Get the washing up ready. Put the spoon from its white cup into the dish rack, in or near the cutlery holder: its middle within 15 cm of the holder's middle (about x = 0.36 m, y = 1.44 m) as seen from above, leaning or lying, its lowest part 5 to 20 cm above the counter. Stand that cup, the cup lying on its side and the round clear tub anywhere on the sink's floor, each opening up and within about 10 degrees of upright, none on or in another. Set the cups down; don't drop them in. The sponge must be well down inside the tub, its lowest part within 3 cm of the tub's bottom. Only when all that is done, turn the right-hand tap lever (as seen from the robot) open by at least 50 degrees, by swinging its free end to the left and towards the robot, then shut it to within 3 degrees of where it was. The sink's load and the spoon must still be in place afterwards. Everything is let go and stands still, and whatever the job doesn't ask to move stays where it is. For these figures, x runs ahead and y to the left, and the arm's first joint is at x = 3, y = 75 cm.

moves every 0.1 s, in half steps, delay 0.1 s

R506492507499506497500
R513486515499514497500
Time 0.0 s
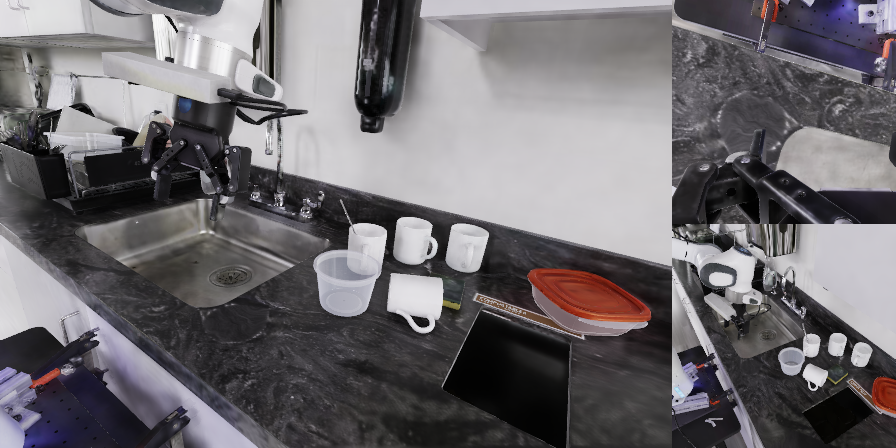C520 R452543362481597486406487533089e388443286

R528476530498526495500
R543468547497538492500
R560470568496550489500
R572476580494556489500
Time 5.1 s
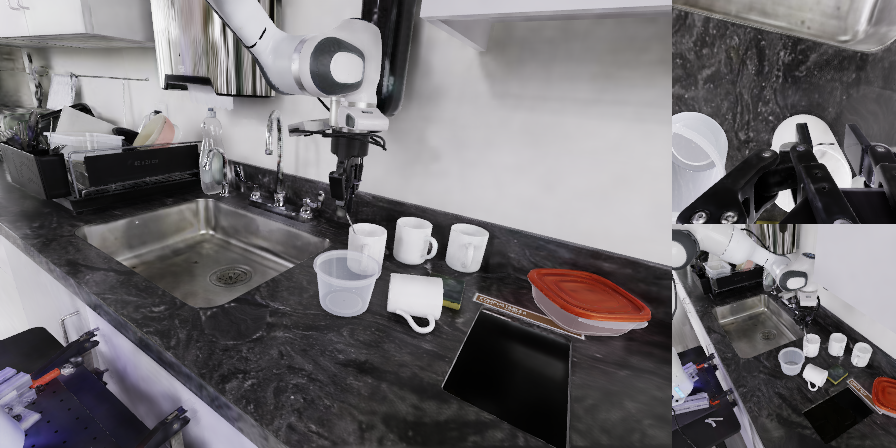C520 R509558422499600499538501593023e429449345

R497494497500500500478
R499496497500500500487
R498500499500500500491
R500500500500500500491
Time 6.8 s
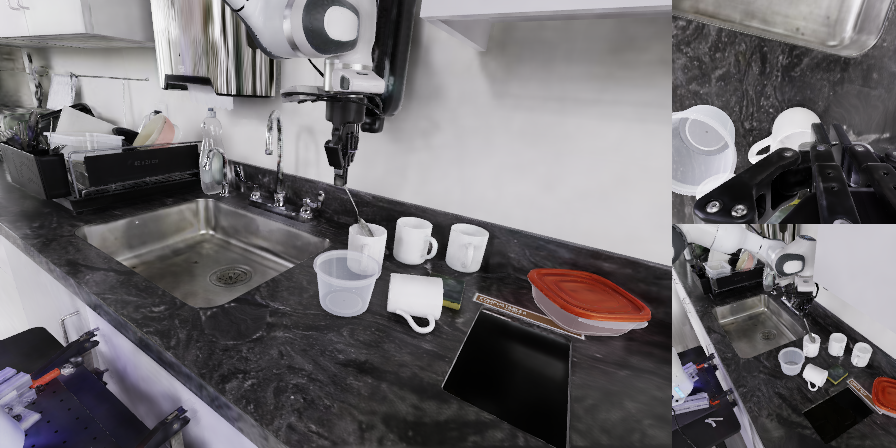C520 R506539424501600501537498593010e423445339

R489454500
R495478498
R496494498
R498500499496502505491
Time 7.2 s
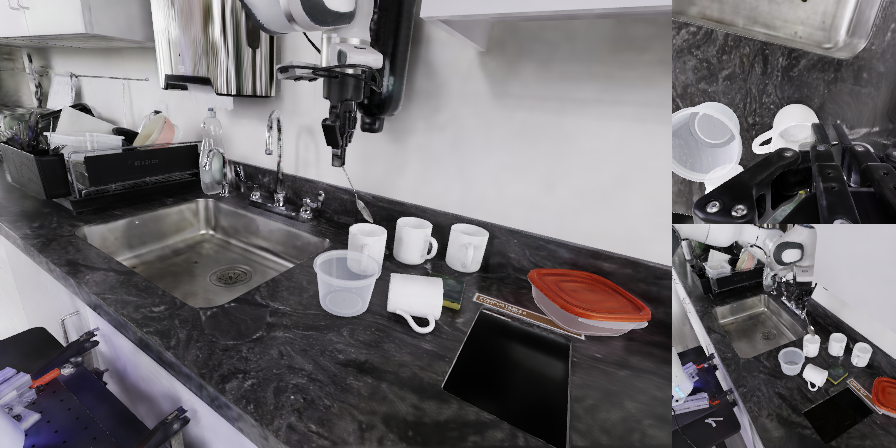C520 R505533424501600502537498593010e422444337

hold
hold
hold
R503500503
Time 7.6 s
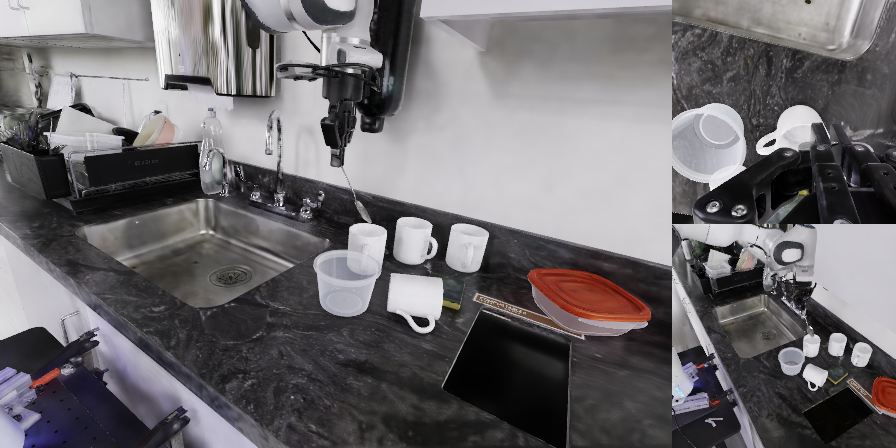C520 R504533423500600500538500593010e422444338

R505502504
R503504503
R501502503
R500502500
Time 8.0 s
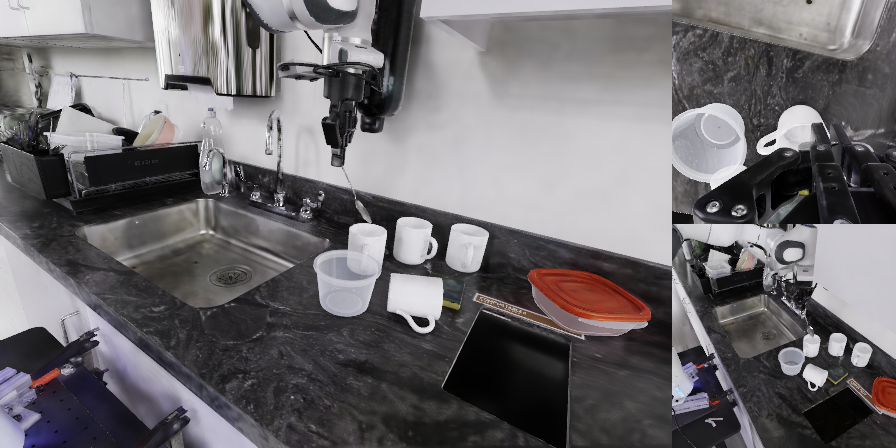C520 R504533424499600499538501593010e422445338

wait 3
R491484500500492500491
R484472502502486501491
R464454502502472501491
R444438504504462502491
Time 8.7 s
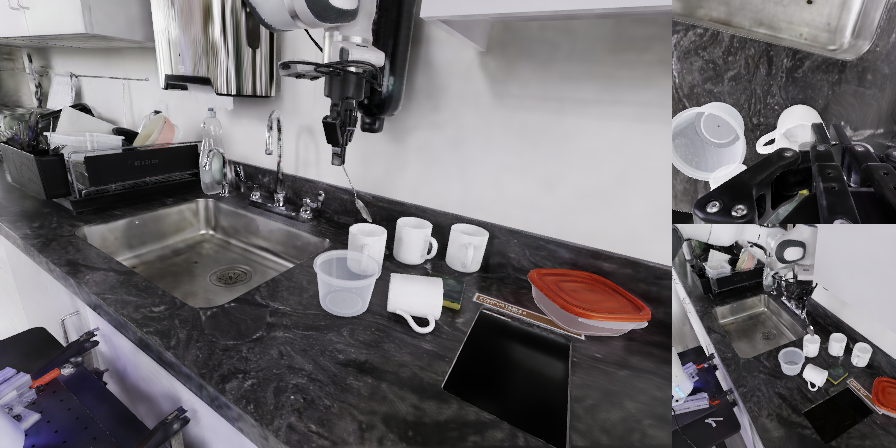C520 R504531424499600499535501594010e422444338

R413430505505450502491
R390426507505442502491
R372432507505436504491
R361442504507434505491
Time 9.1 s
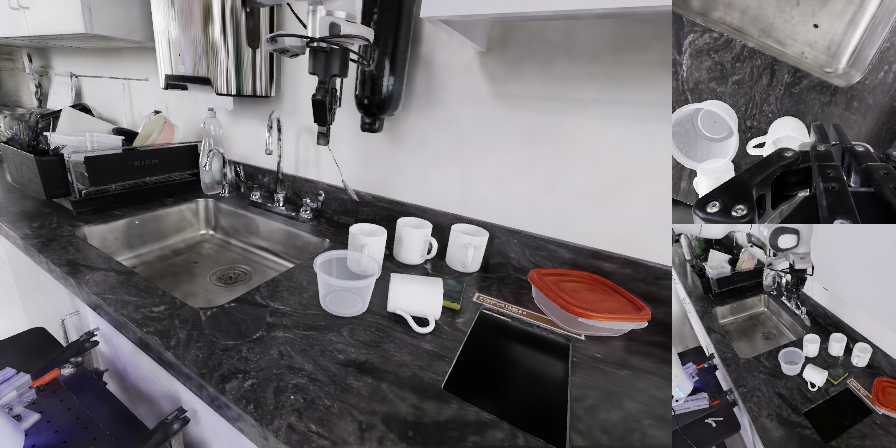C520 R492521427498600500511500599010e417442334

R356452505507432503491
R356458505509432504491
R356464505509432504491
R358466505509432504491
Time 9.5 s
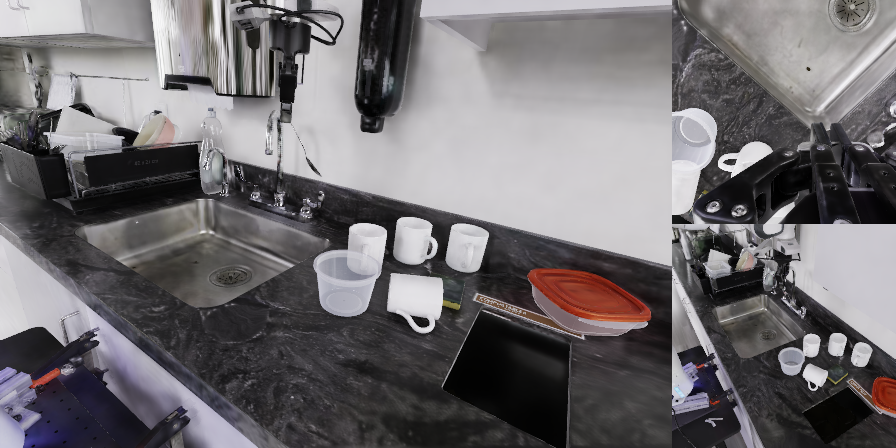C520 R472513430495600502479497598010e410439328

R359470508510432502491
R360472511510434502491
R361476513510434502491
R362476516510434502491
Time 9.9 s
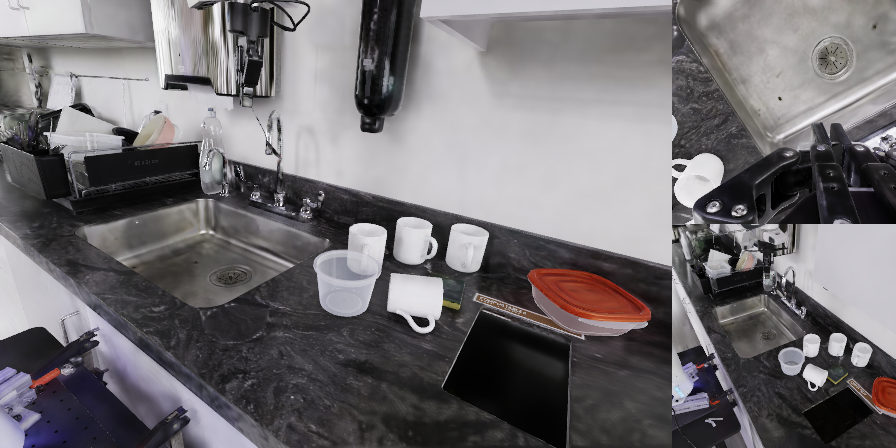C520 R451507434493600504449493586010e405438323

R363478519511432500491
R367480520511432500491
R366482522511434500491
R369484526513434501491
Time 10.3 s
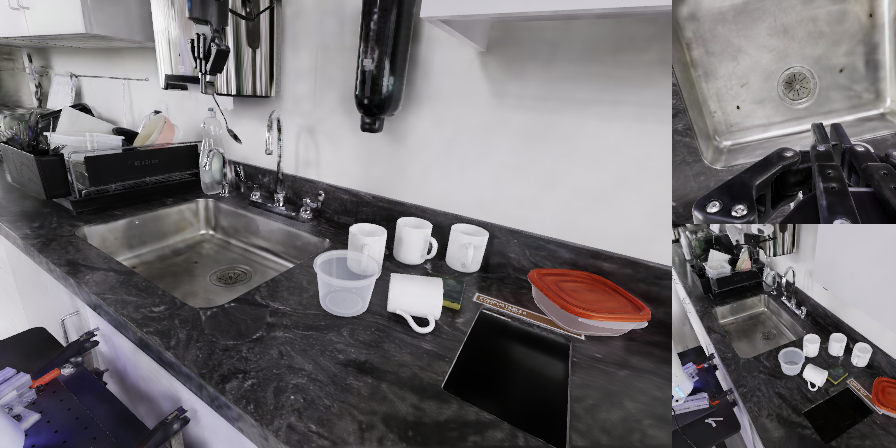C520 R430503439491599505424489565010e402438321

R370484528513434499491
R372484533513434499491
R373484541515434500491
R374484548516434498491
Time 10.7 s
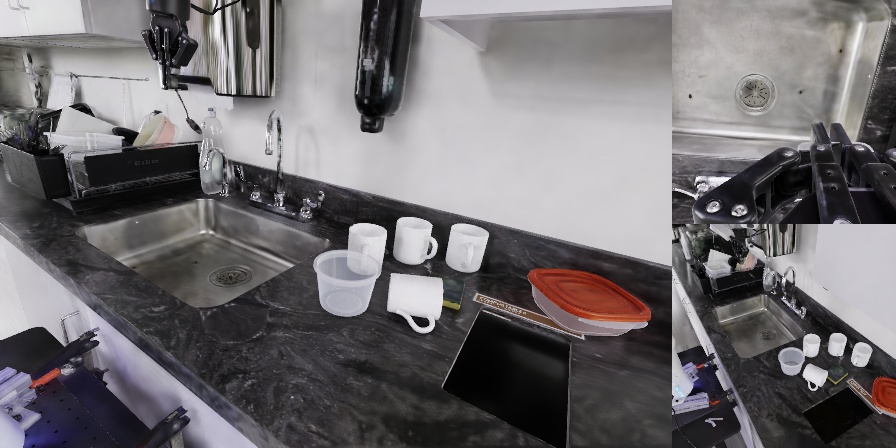C520 R410501443488599506408487537010e400438321

R377488557518434499491
R378492564518434499491
R377498571518434499491
R378502575518434499491
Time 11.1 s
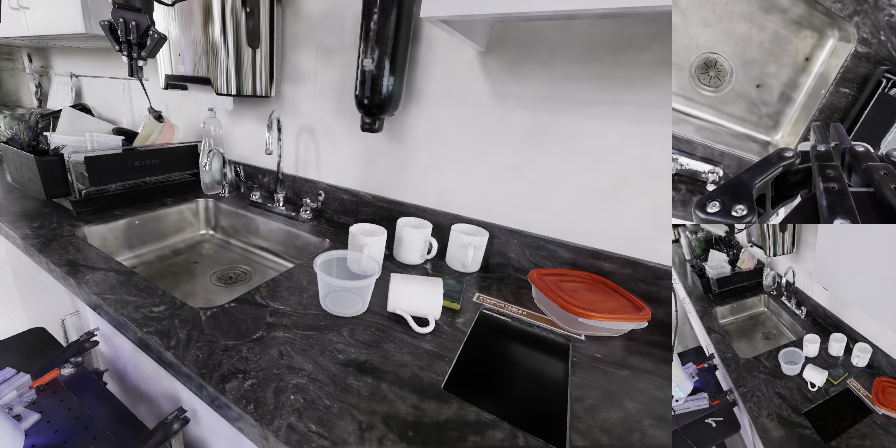C520 R391499449487599508401486506010e398438324

R378506580518434499491
R377508582520434500491
R380512585520434500491
R382516586520436500491
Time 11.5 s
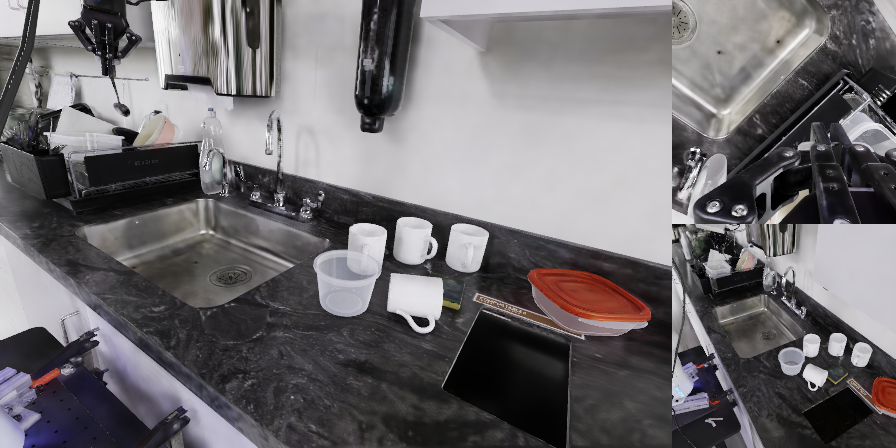C520 R372500458484598510404487473010e398440332

R385526587520436498491
R388536591521436496491
R401546586519438495491
R412554582519442495491
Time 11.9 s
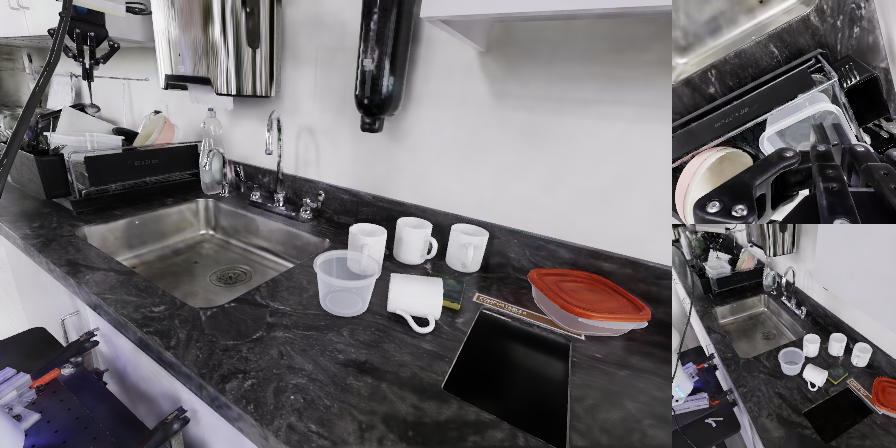C520 R354504467480597512417490445010e396443342

R429562572519446495491
R443568565519450495491
R458572551519456495491
R468574543519460497491
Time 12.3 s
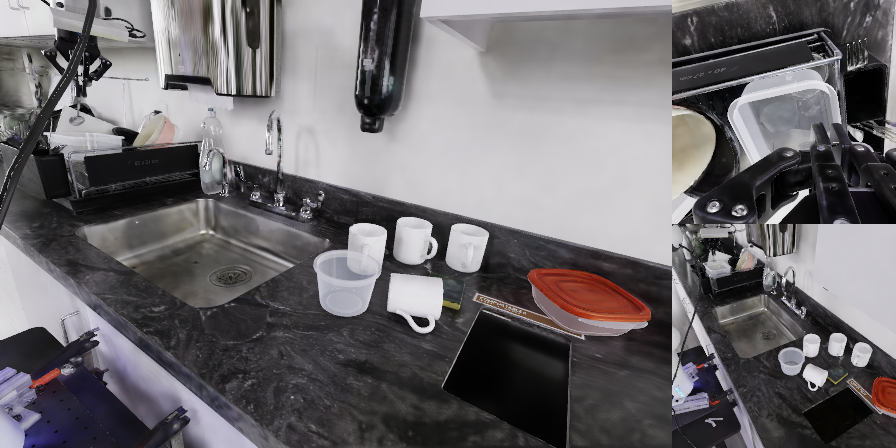C520 R345515475478597513432494427010e395447352

R475568533517468496491
R481564524512476497491
R481558518511484496491
R479554517510488498491
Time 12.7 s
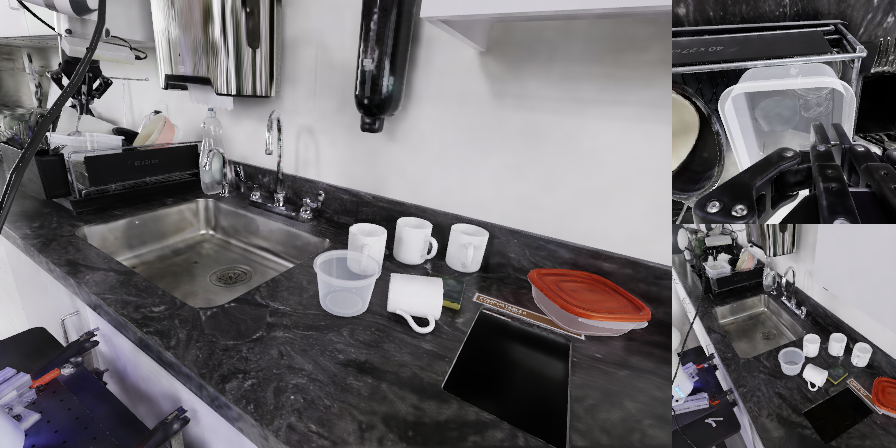C520 R342525479477596513441497420010e395450356

R482546516510492498491
R485538515510492498491
R489524510510494498491
R492512508510494498491
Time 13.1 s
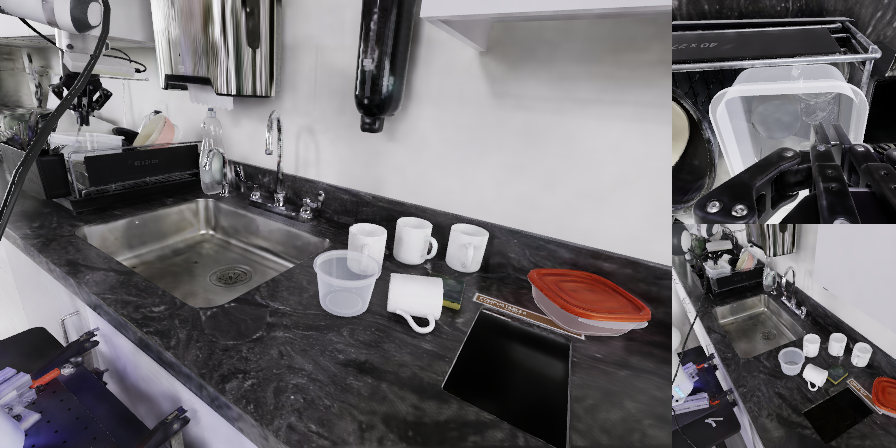C520 R340531480477596513442497419010e394452359

R496504505508494497491
R498502505508494497491
R498502504508494497491
R498502505508494497491
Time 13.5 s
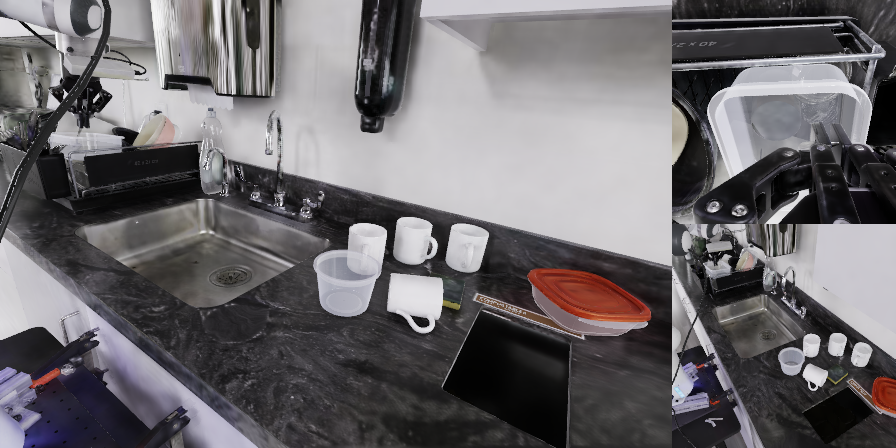C520 R340531481477596514442498419010e394452359

R497502503507496499521
R498502499504496500521
R502502496503498499520
R504500495501500498511
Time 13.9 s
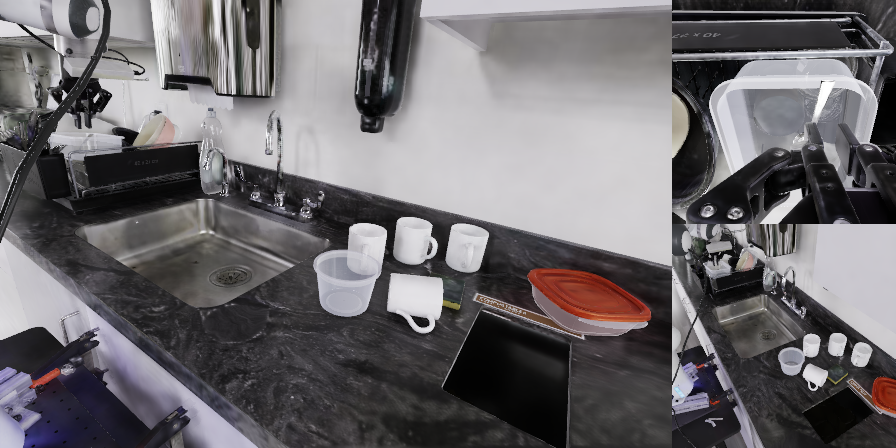C520 R339532482477596516444500417028e394452359

R504498495
R504496495
R502494496
R502496496
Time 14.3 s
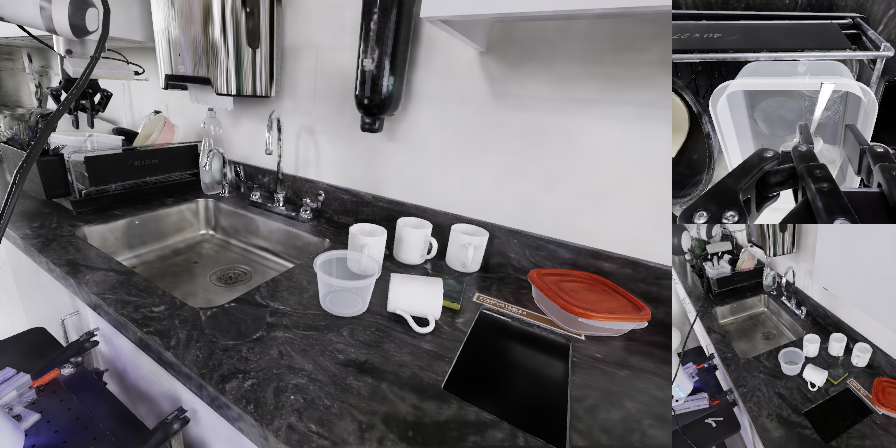C520 R339532481478596516444501417030e394452359

hold
hold
hold
hold
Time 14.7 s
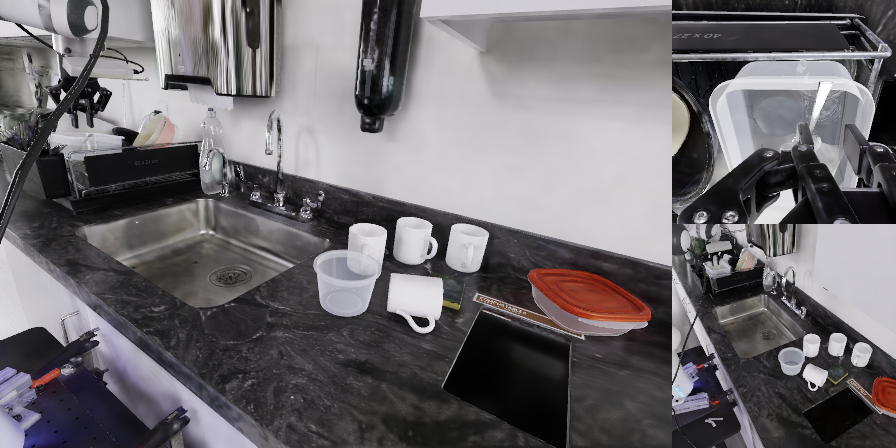C520 R339532481478596516444501417030e394451358

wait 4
R504480500
R505460498
R513442490
R516428483498498499500
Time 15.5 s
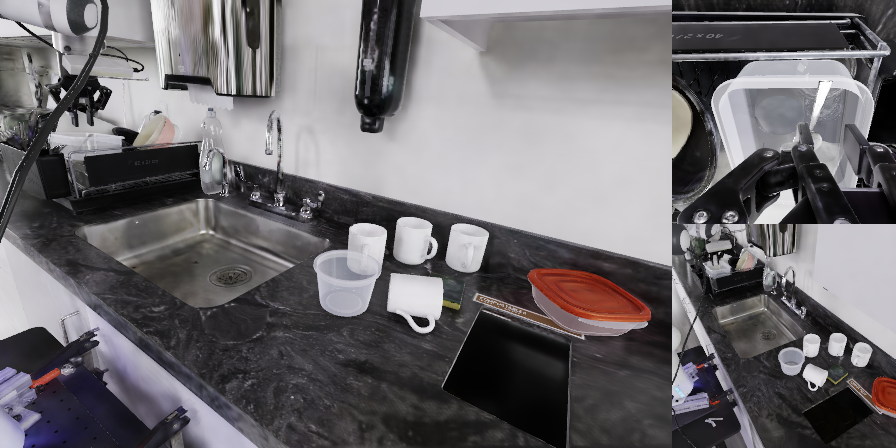C520 R340529481478596517443502418030e394450357

R525436467495496498500
R530446456493494497500
R547466433492490494500
R561480415490486493500
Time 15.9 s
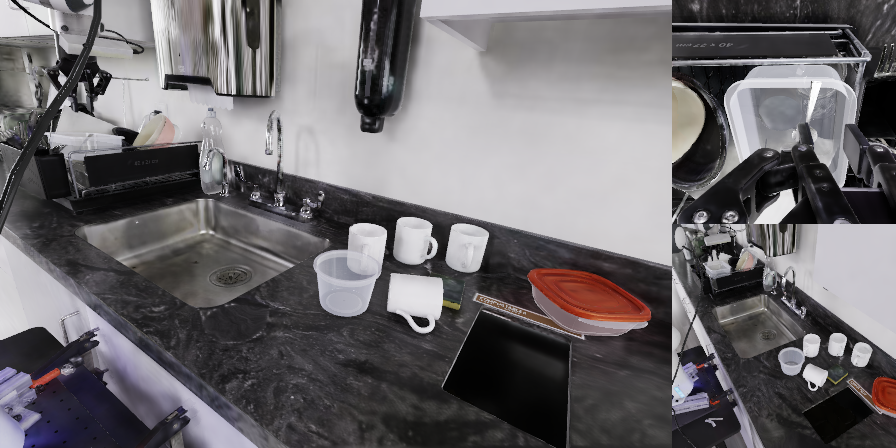C520 R345520476481597516443502418030e395447351

R586494387487482490500
R603498368486480487500
R619502358484478486500
R626504352484478486500
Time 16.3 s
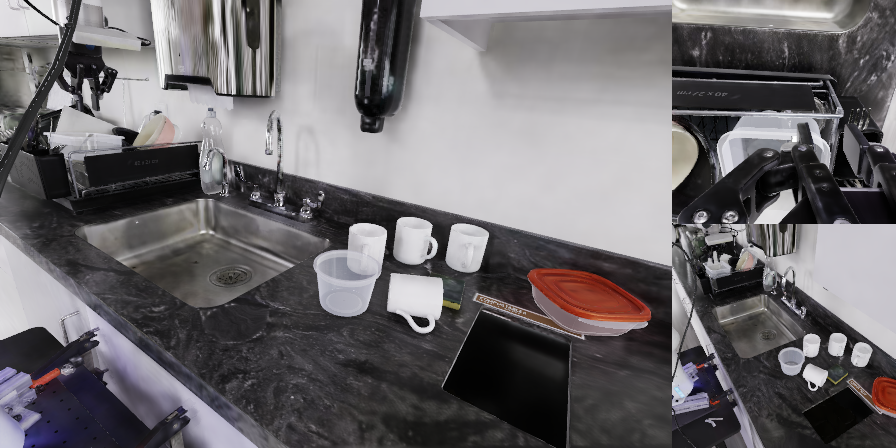C520 R360520461488599508449501414030e396442340

R631508356484476486500
R632510359486476487500
R633514366485476489509
R637514372485476489509
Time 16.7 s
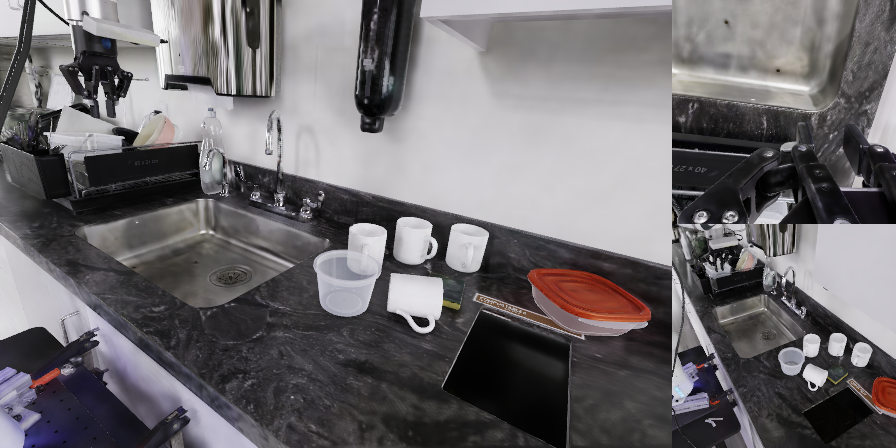C520 R381521442496600498457497410032e397438326

R640516380484476486540
R644516386484474486540
R643518392483474488540
R645518398483474488538
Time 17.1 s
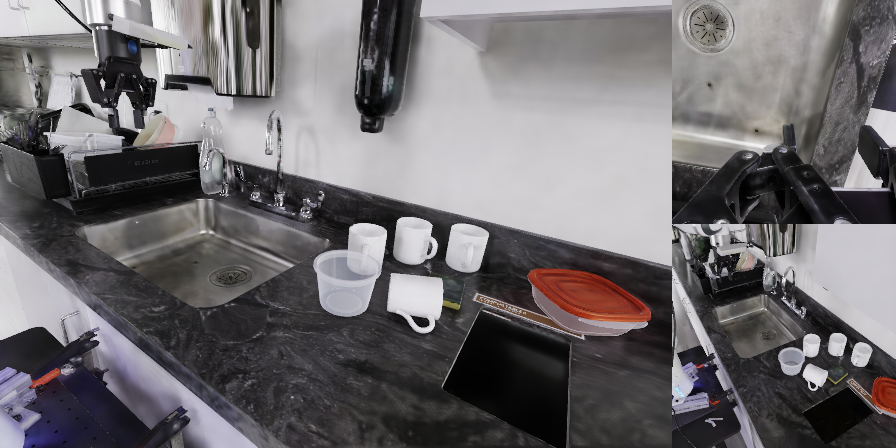C520 R404525425504599489464491407060e397437315

R647518403483474488529
R649518408482474490520
R649520414481474489510
R651520420481476489500
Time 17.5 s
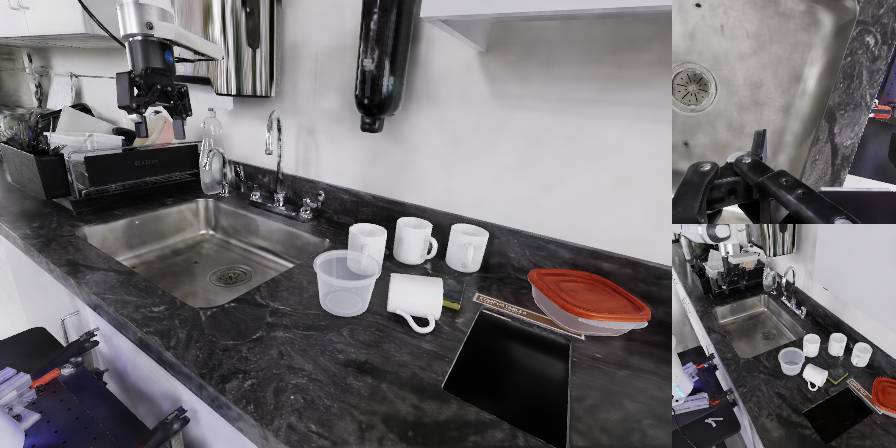C520 R429529411513597481472485405089e397437309

R652522427480476491500
R654522432482476492500
R656524442486480496500
R659528452492484499500
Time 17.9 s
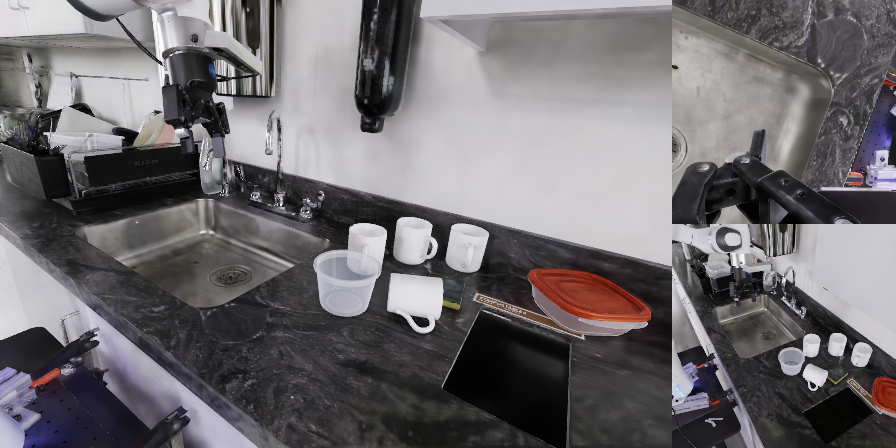C520 R453532398521594472478476405089e399437309

R664534460497488501500
R668538466499490502500
R670542472499490502500
R672544477499492502500
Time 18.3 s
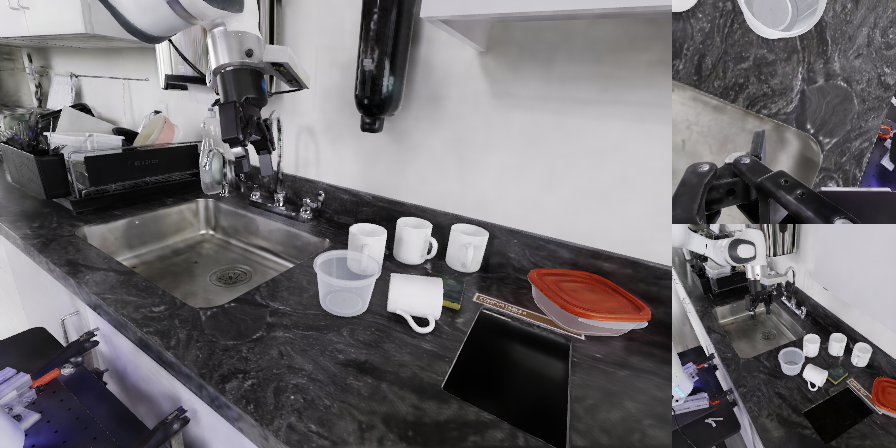C520 R478538388522593471480476405089e403437312

R675544485499492502500
R680544492499492502500
R686546499497492501500
R689552502497492501500
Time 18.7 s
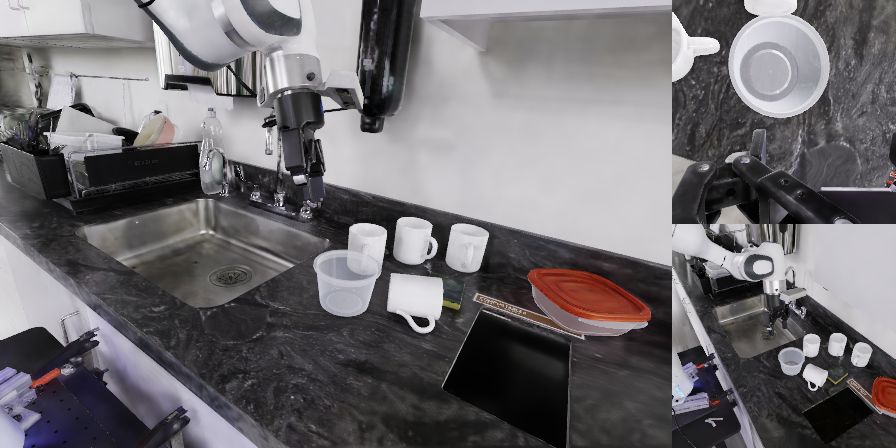C520 R502544382521594473480477405089e411439320

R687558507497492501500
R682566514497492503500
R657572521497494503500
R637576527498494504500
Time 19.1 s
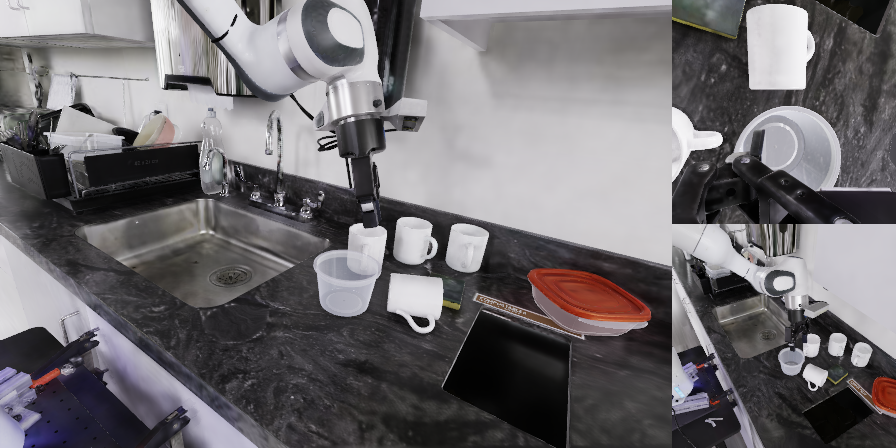C520 R526552378522593471481475405089e422443332

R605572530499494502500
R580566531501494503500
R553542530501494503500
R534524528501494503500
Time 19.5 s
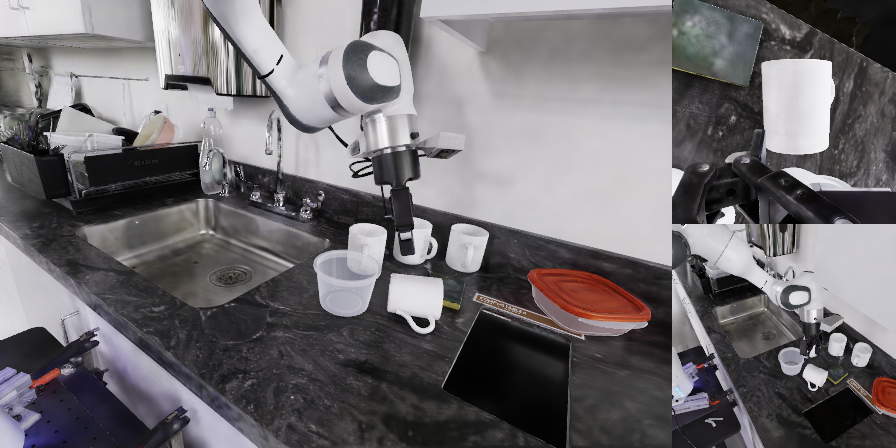C520 R537562379522593470481474405089e431448340

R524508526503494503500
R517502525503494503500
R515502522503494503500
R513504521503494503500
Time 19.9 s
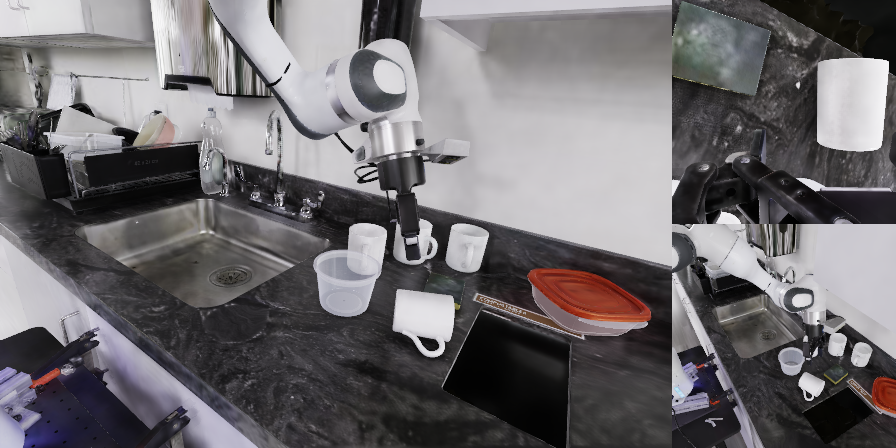C520 R539562380522593471481475405089e433450342

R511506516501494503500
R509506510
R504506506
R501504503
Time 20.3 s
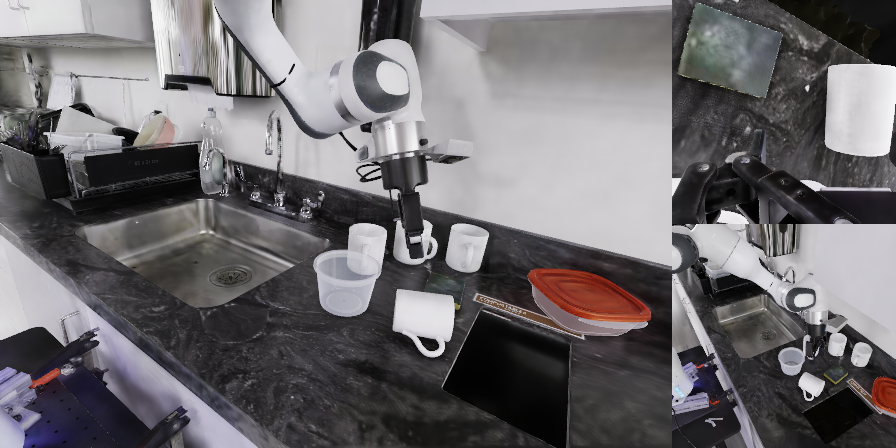C520 R540563382522593471484475405089e434451343

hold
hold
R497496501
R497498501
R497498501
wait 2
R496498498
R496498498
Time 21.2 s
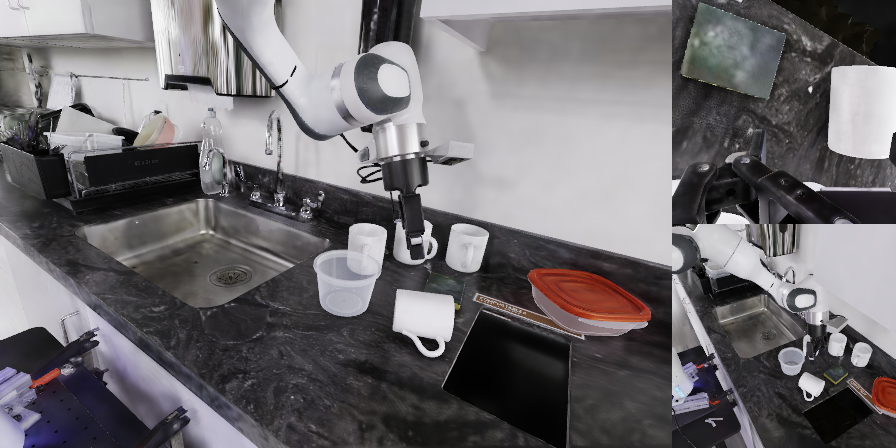C520 R541564382522593471484475405089e435452343

R506500481
R516502463
R526502446499502502500
R530504437
R523504447492506508500
R517504462487508514500
